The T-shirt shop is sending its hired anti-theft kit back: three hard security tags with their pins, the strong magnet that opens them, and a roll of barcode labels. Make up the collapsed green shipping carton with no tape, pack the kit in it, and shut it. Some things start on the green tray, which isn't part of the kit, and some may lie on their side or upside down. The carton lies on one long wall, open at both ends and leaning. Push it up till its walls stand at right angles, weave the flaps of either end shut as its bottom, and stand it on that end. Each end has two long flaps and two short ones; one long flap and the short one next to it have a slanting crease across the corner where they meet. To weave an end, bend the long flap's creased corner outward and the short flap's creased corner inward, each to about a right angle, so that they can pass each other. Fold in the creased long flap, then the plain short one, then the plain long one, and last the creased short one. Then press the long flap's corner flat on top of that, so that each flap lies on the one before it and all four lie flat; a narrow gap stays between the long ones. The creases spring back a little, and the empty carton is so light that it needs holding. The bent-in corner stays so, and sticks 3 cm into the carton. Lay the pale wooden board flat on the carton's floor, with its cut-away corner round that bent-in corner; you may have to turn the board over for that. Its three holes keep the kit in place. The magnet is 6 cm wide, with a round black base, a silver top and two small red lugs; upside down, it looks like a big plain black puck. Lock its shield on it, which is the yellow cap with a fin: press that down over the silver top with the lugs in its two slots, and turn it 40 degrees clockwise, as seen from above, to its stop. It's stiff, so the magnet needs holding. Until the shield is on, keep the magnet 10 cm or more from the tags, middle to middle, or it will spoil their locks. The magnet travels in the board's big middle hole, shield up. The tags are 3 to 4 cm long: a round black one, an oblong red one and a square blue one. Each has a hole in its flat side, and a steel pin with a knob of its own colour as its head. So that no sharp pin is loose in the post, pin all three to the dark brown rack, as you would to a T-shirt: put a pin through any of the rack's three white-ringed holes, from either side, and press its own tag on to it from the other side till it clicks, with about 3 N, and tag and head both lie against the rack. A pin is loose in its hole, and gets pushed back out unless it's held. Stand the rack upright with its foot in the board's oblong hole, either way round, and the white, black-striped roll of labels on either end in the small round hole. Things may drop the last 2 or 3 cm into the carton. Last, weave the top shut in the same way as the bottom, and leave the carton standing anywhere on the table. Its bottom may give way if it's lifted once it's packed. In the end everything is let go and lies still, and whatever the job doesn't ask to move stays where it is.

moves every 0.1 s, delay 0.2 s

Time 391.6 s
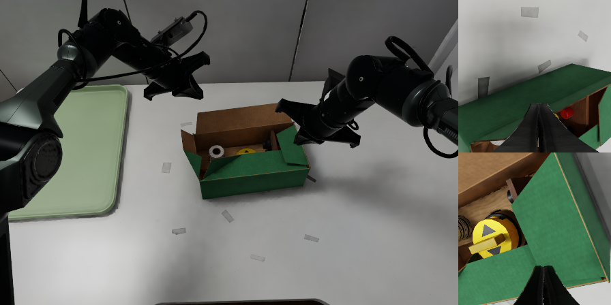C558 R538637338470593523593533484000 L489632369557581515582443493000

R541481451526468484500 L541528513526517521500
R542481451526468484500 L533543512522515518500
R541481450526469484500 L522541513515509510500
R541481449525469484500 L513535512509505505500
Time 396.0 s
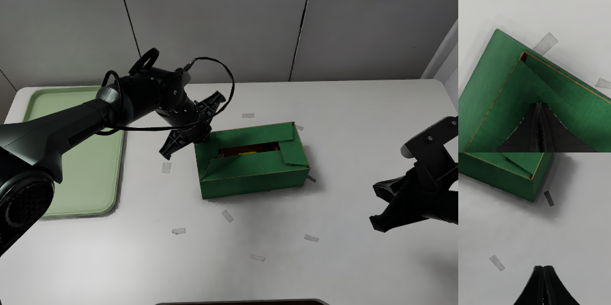C558 R561624309469581550585500553000 L488651349524594524570466563000

L507506498
L505506498
L504506498
L504506498
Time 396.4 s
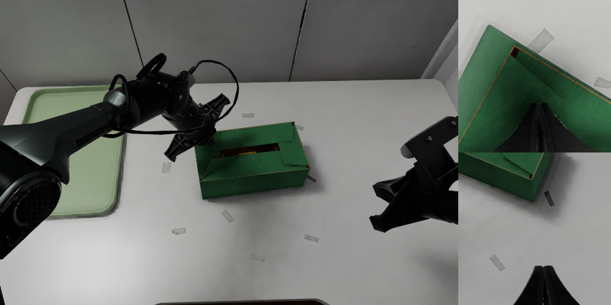C558 R561624309469581550585500553000 L490652349525594524569465563000

L503505498
L502505497
L500504497
L499504497
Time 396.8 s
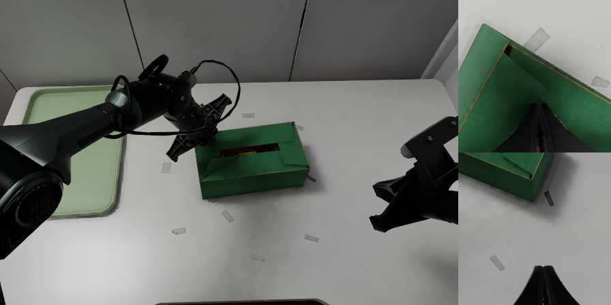C558 R561624309469581550585500553000 L491652349526593526570464562000

L499504498
L499504498
L499503498
L499503498
L499503498
L499503498
L499503498
L499503498
L499502498
L499502498
L499502498
L499502498
L499502499
L499502499
L499501499
hold
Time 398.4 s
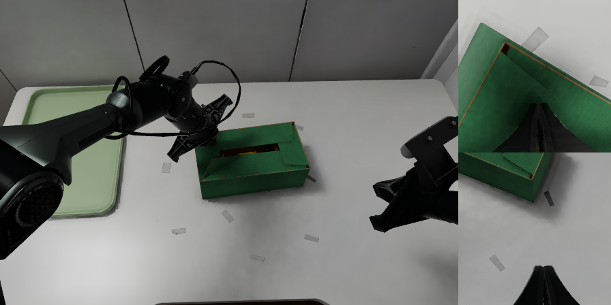C558 R561624309469581550585500553000 L491652349526593526569464562000

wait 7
L500497499
L499494499
L499491499
L499489498
L499486498
L499484498
L499484498
L500484500
L501484502
L501484503
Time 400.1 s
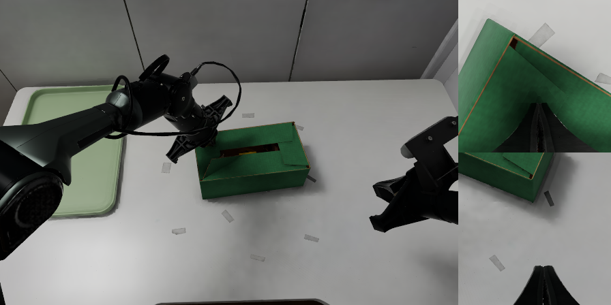C558 R561624309469581550585500553000 L491652348525594523570466563000

L501484503
L501484504
L502485504503500498500
L503486506504500498500
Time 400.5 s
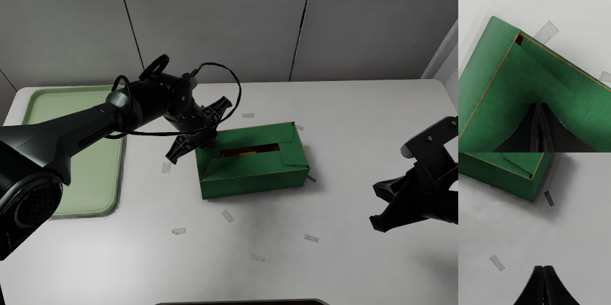C558 R561624309469581550585500553000 L490652347524595522570468563000

L503487507504500498500
L503488507504500498500
L503490507503500498500
L502494505
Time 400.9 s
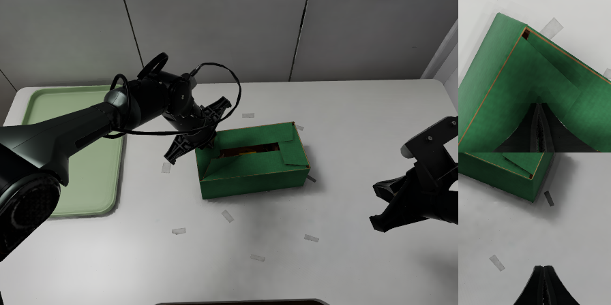C558 R561624309469581550585500553000 L490651347524595522570468563000

L501498503
hold
hold
L501479493502508506500
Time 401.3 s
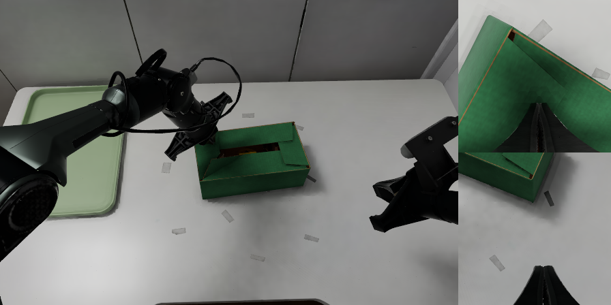C558 R561624309469581550585500553000 L491649347525594523570466563000

L502458484504516512500
L503453471506528521500
L503459463507536527500
L502483458507541532500
L501501456507543535500
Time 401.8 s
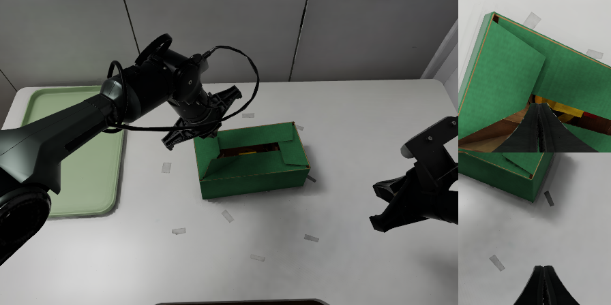C558 R561624309469581550585500553000 L493635342515596525588475541000

L501522459507541534500
L500537463507538532500
L496538479504524521500
L495533494502512511500
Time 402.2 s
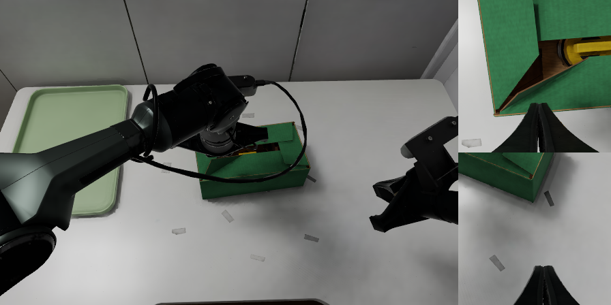C558 R561624309469581550585500553000 L495637328494595530600508495000

L495527504500504505500
L495524506500501503500
L488521515499500503500
L482520523499500503500
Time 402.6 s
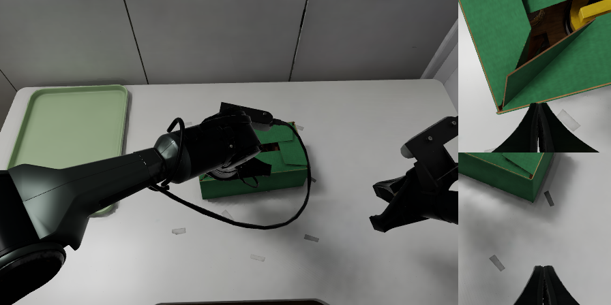C558 R561624309469581550585500553000 L495644327491594533598515484000

L481523529499500503500
L483526530499500503500
L489524520499501503500
L494519511
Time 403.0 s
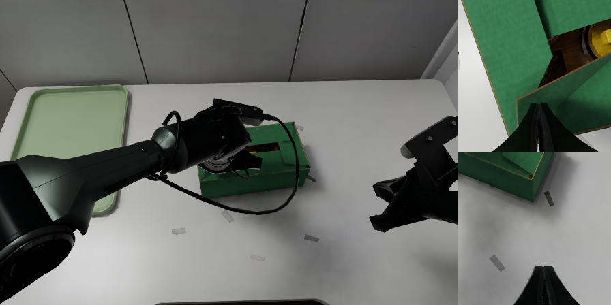C558 R561624309469581550585500553000 L490649334490594533598516486000

L496512505
L496511503
L496511502
L496511502
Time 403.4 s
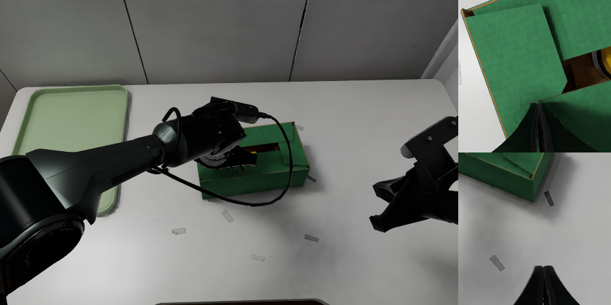C558 R561624309469581550585500553000 L490651337490594533598516485000

L496511502
L496510502
L495498502
L494488501
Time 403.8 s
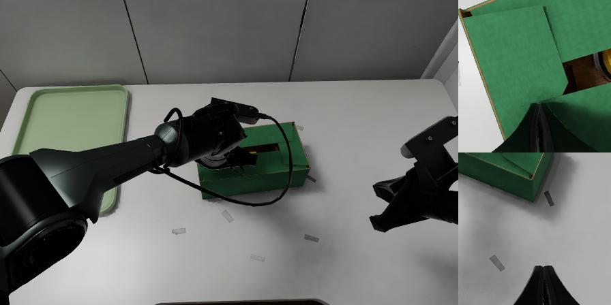C558 R561624309469581550585500553000 L490652337490594533597516485000

L494489500
L497490498
L500492497
L501492497
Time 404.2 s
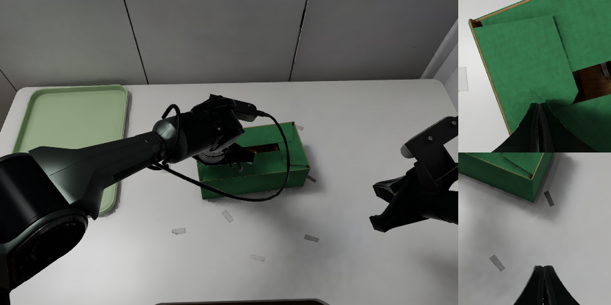C558 R561624309469581550585500553000 L488651339488594533597518483000

L501493496
L501493496
L501493497
L501494498
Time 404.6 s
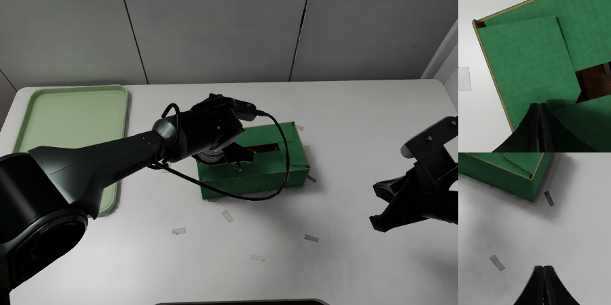C558 R561624309469581550585500553000 L488651338488594533597518484000

L501495499
L501496500
L501498500
hold
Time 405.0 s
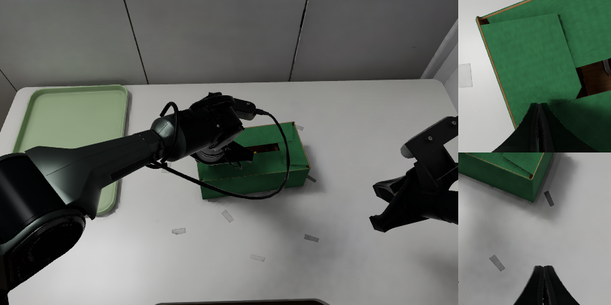C558 R561624309469581550585500553000 L488650338488594532597518484000

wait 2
R500500500500500500540 L485488490502503498514
R500500500500500500540 L469477481504506496514
R500500500500500500540 L455474474506510494525
R500500500500500500530 L449477473507512492515
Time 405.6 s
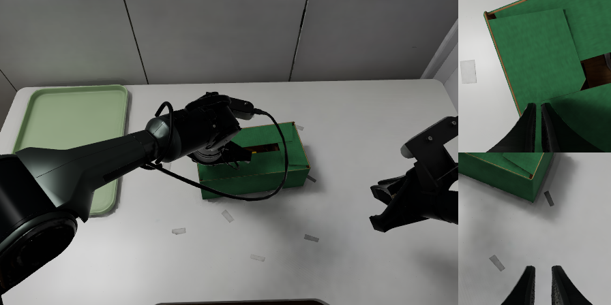C558 R561624309469581550585500553030 L484646334490594533597516483013

R500500500500500500517 L447481473507512492522
R500500500500500500507 L447483472507512492515
L448483471507513492522
L449482470508513492515
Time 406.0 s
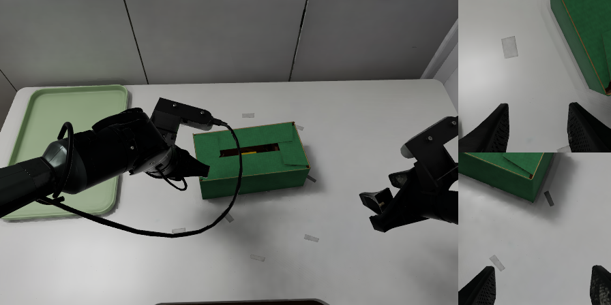C558 R561624309469581550585500553060 L466637325503591541595510472042

L449482470508513492510
L450482469508513493500
L450482469507513493500
L450482468507513493500
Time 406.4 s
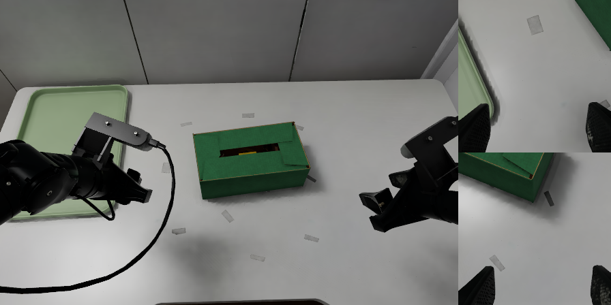C558 R561624309469581550585500553060 L449629314517586547592504460059

L469490477504510495500
L489497486502508497500
L500503494500504498500
L500505497
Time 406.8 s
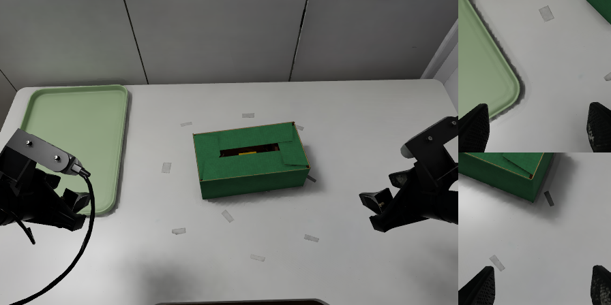C558 R561624309469581550585500553060 L437624306527582551587502450059

L500506498
L500505498
L500504499
L500502500
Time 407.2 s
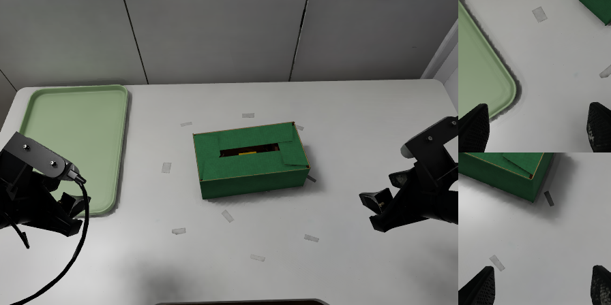C558 R561624309469581550585500553060 L437624305529582550586502449059

hold
hold
hold
hold
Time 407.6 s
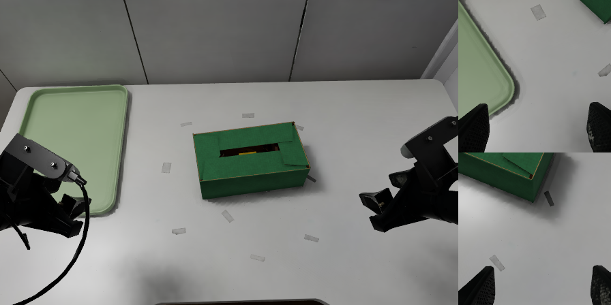C558 R561624309469581550585500553060 L437625305529582550586501449059

hold
hold
hold
hold
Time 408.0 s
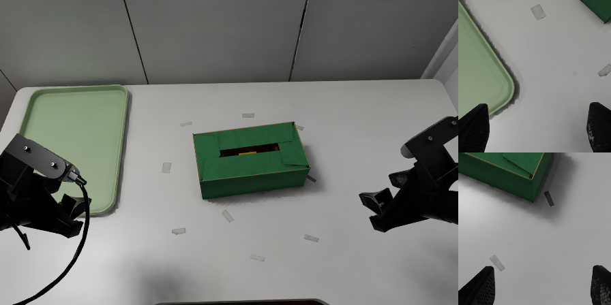C558 R561624309469581550585500553060 L437625305529582550586501449059

hold
hold
hold
hold
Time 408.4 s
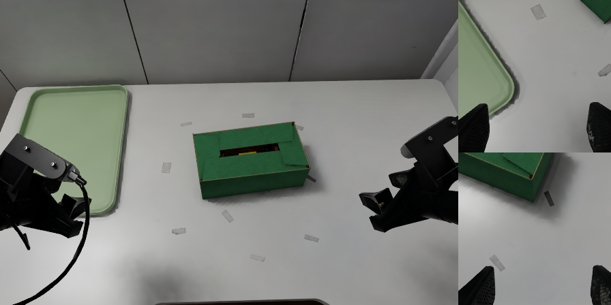C558 R561624309469581550585500553060 L437625305529582550586501449059

hold
hold
hold
hold
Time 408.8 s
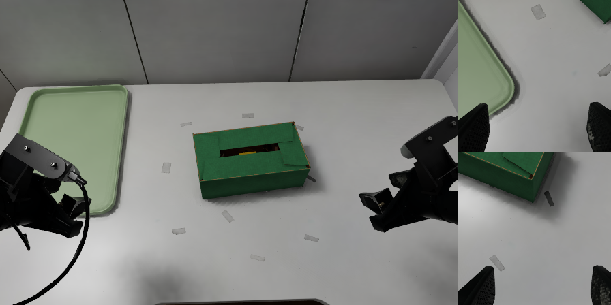C558 R561624309469581550585500553060 L437625305529582550586501449059

done
